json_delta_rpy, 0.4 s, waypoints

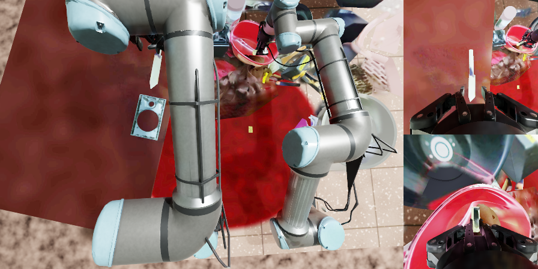R 834 -78 60, -3 -2 -100, -100 -3 3, 19. L 678 383 391, -1 1 -100, -22 -98 -1, 50. Camera 373 246 896, 6 -2 -100, -5 -100 1

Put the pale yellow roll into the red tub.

{"right": {"position": {"x": 0.1, "y": 1.6, "z": -25.7}, "rotation": {"roll": 0.1, "pitch": 0.5, "yaw": 0.1}, "grip": 0.42}, "left": {"position": {"x": 0.0, "y": 0.0, "z": 0.1}}}
